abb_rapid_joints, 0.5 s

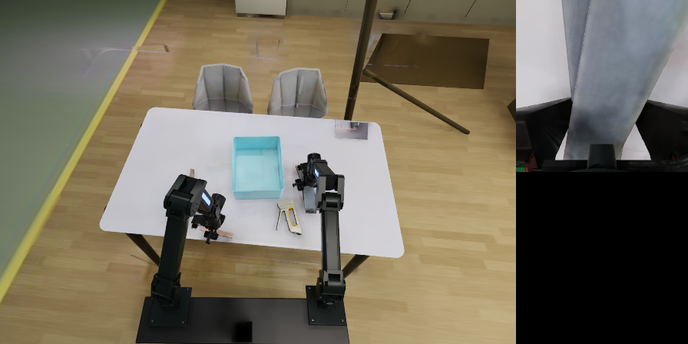R joints -2 162 125 -40 -1 -16, 531 -282 13, 14 3 -99, -21 98 0, 53. L joints -17 135 61 -11 -1 -91, 308 154 16, -1 0 -100, -96 28 1, 43. Camera -152 -27 1216, 54 -1 -84, -1 -100 0
T_ROB_R: MoveAbsJ [-2.4,161.7,124.8,-40.1,-0.7,-16.1], vmax, fine, tool0;
T_ROB_R: g_MoveTo 53.0;
T_ROB_L: MoveAbsJ [-16.5,135.4,60.6,-10.8,-0.8,-91.4], vmax, fine, tool0;
T_ROB_L: g_MoveTo 42.6;

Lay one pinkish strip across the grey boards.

T_ROB_R: MoveAbsJ [-2.3,156.6,122.1,-43.3,-0.7,-16.0], vmax, fine, tool0;
T_ROB_R: g_MoveTo 13.0;
T_ROB_L: MoveAbsJ [-16.8,135.8,60.5,-9.8,-1.3,-91.9], vmax, fine, tool0;
T_ROB_L: g_MoveTo 0.0;
